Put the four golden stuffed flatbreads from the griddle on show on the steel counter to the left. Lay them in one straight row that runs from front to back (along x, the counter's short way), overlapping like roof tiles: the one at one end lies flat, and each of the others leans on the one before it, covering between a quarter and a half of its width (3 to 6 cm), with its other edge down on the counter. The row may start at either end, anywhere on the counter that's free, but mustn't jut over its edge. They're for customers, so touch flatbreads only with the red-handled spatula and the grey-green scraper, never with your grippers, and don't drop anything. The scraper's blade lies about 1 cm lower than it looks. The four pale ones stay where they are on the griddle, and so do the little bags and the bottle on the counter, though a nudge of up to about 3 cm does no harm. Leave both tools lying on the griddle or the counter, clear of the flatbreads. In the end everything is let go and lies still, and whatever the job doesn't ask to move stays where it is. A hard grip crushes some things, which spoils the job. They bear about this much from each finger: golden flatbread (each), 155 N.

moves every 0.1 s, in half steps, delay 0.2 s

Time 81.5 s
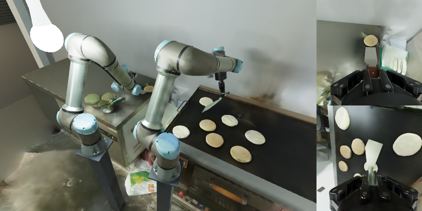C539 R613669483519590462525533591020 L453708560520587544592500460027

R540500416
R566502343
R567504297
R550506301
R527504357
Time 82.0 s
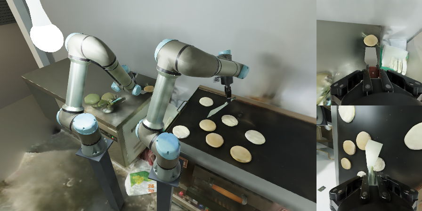C539 R621669465519591462525533591020 L453708560520588544592500460027

R510502434
R502500484
hold
hold
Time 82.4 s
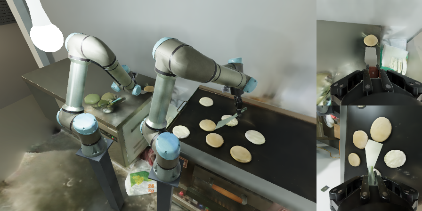C539 R626670442519591462525533591020 L453708560520588544592500460027

hold
L509462493500506500490
L517422483501514498490
L539388467501528496490
L552390455502538494490
L562392445502546494490
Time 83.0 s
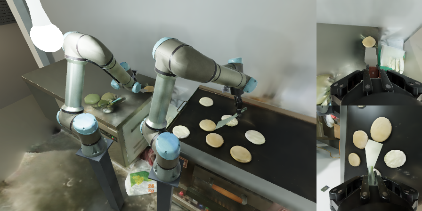C539 R626670442519591462525533591020 L456697558524587543588499453027

L559392446502546494490
L559392446501546496490
L561390447504544495490
L540430465503528497490
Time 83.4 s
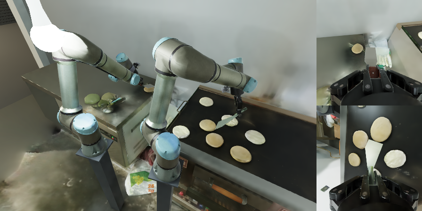C539 R626670442519591462525533591020 L465681549536586535573497432027

L515468486501512498490
hold
hold
hold
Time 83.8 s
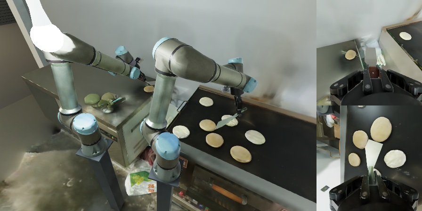C539 R626670442519591462525533591020 L472669544543585530561497421027

hold
L513504494500506500490
L551512475500522500490
L604524445500544500490
L649534414501564498490
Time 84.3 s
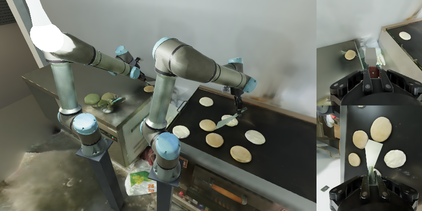C539 R626670442519591462525533591020 L473670543543586529559497420027

L676542384501578496490
L687544358502588494490
L686544336501592492490
L671542325501592490490
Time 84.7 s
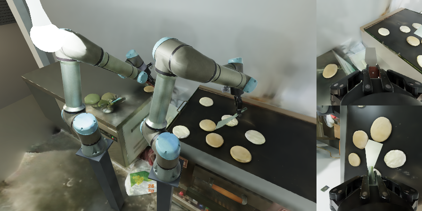C539 R626670442519591462525533591020 L500676526552585509522497403027

L647540327500584487490
L617532342501572485490
L585524373500556487490
L552514419501536492490
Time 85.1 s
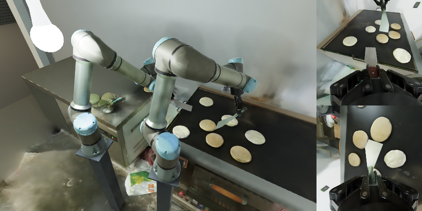C539 R626670442519591462525533591020 L530684495555581479466498406027

L523506464499516497490
L506502489
hold
hold
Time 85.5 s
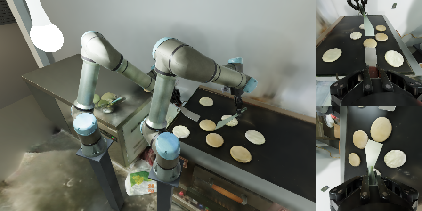C539 R626670442519591462525533591020 L539686482553578467447500415027

hold
R500512500 L502512501
R498524499498500499490 L504522501
R498532499 L506530502
R499534502499498497490 L504530501
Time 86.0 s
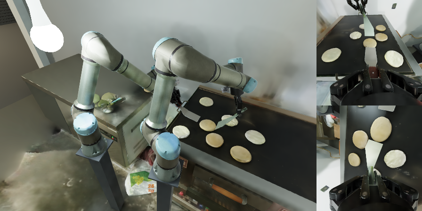C539 R626671442520590462525533591020 L539688482552578467447499415027

R499532502 L500530500502500501490
R500530500 L498528499
R492518504 L503518497
R484510509 L508508494
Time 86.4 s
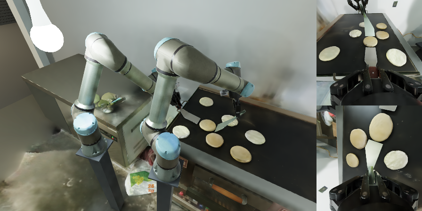C539 R626676442521590462525533591020 L540693482552579467447500415027

R476504515 L511500493
R476502515 L511500493
R476500515 L513500494
R476500513 L513500494
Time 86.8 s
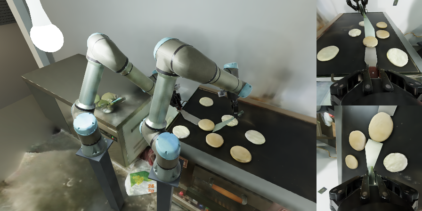C539 R623678443521590462525533591020 L541694481552579467447500415027

R476500513 L513500494
R478500514 L511500493
R478500515 L513500494
R476500515 L513500494
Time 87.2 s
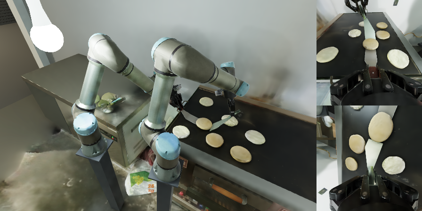C539 R618678446521590462525533591020 L543694480552579467447500415027

R476502513 L513498494
R476502513 L512498491
R478500514 L511498493
R476500515 L513500494
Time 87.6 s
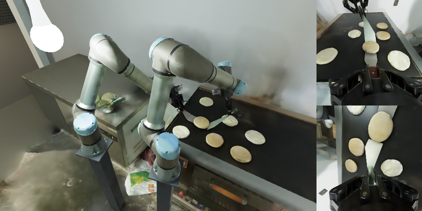C539 R615678448521590462525533591020 L545694479552579467447500415027

R484496509 L510492497497500497490
R492492504 L505486498494500492490
R501482498 L500470500492498487490
R504476499 L494464504493496485490
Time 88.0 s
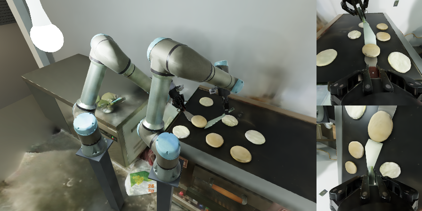C539 R611677450521590462525533591020 L547694477553578467447500415027

R507468498 L489452507493490485490
R508466496 L488446509493486485490
R508468494 L486448510493484489490
R508474494 L486456510496484492490
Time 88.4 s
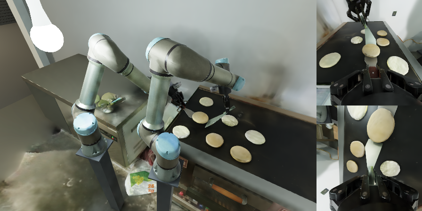C539 R612673450521590462525533591020 L546687478561571465450500413027

R507484498 L491474507499490496490
R504492499 L497488503
hold
hold
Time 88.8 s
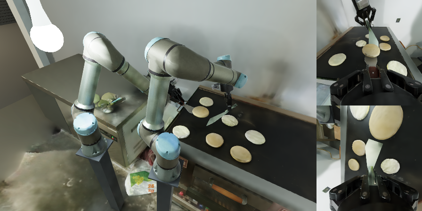C539 R613669449521590462525533591020 L544681479567567469458500409027

hold
L490490511500492500490
L479480522498484499490
L462464542500472500490
L453456549500466500490
L440444564500462500490
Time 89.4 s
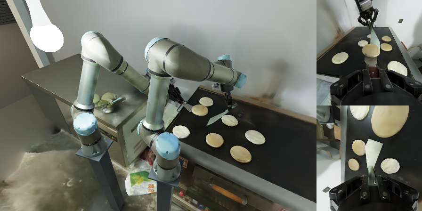C539 R613669449521590462525533591020 L542679482569567473464500407027

L433438570500464500490
L436442567500464500490
L447452556500464500490
L463480540500474500490
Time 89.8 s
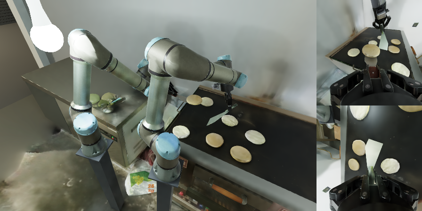C539 R613669449521590462525533591020 L531669493573567489486500401027

L473498529501484498490
L478514520500490500490
L478516520500490500490
L479518522500490500490
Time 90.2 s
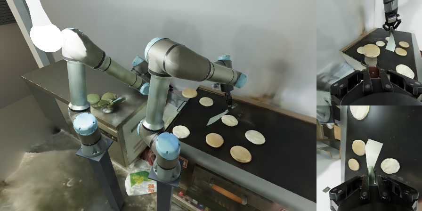C539 R613669449521590462525533591020 L524665500574567501501500400027

L479518522500490500490
L479518522500490500490
L481514519500492500490
L481514519500490500490
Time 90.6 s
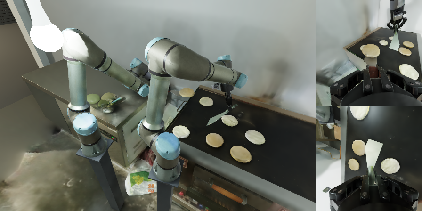C539 R613669449521590462525533591020 L521668504574567505507500400027

L481514519499490502490
L479516522499490502490
L479516522500490500490
L478518522500490500490
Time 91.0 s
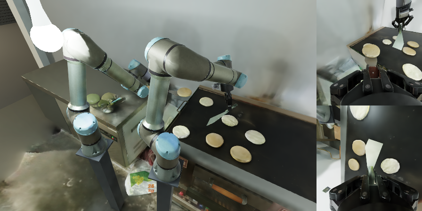C539 R613669449521590462525533591020 L517671507573567510513500401027

L478518522500490500490
L479518522500490500490
L483514517500492500490
L481514517500492500490
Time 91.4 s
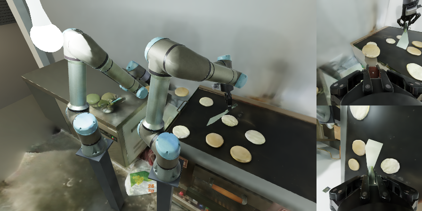C539 R613669449521590462525533591020 L514673511573567514519500402027

L481514519500490500490
L478518522500488500490
L479518522499490502490
L478518522499490502490
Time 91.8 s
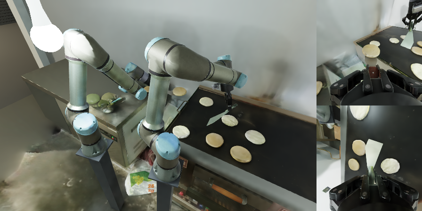C539 R613669449521590462525533591020 L510676515572567519526500403027

L479516522500490500490
L479516522500490500490
L481514519500492500490
L481514519500492500490
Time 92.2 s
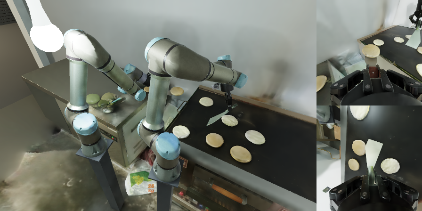C539 R613669449521590462525533591020 L506679519570567523531500405027

L481514519500490500490
L479518522500490500490
L478518520500490500490
L478518522500490500490
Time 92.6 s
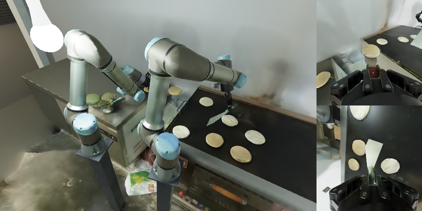C539 R613669449521590462525533591020 L503681522569567526536500407027

L478516522499490502490
L478516522499490502490
L481514519500492500490
L483514519500492500490
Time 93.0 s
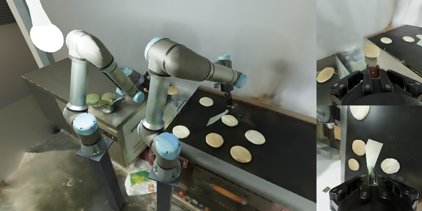C539 R613669449521590462525533591020 L499684526567568530541500409027

L481516519500490500490
L478516520500490500490
L478516522500490500490
L479516522500490500490
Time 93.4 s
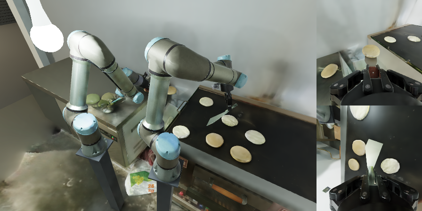C539 R613669449521590462525533591020 L496687529565568534546500411027

L479516522499490502490
L479516522500490500490
L481514519500492500490
L483514519500490500490
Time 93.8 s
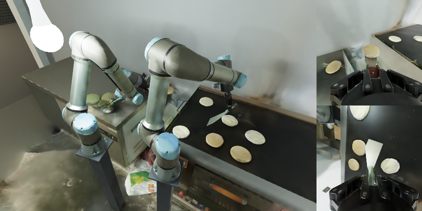C539 R613669449521590462525533591020 L492690533563568538551500414027

L481514519499490502490
L478516522500490500490
L478516522500490500490
L479516522500490500490
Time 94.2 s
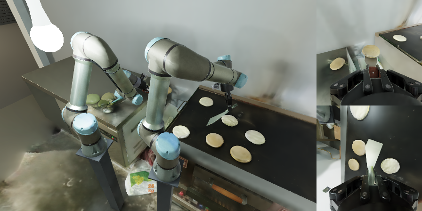C539 R613669449521590462525533591020 L489693536560568541556500417027

L479516522500490500490
L479514522500490500490
L483512519500492500490
L483512519500492500490
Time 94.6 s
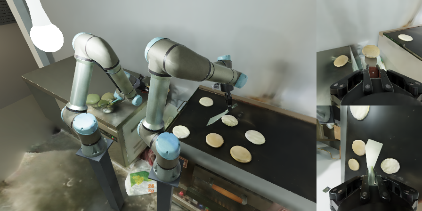C539 R613669449521590462525533591020 L485696540558568545561500421027

L480514521500492500490
L478516522500490500490
L479516522500490500490
L479516522500488500490
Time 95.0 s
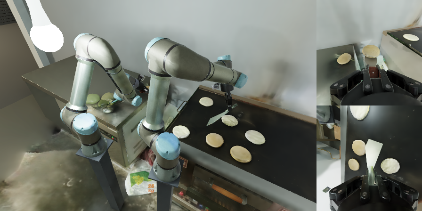C539 R613669449521590462525533591020 L481699544555569548566500425027

L479514524500488500490
L479514522500490500490
L483512519500492500490
L483514519499492502490
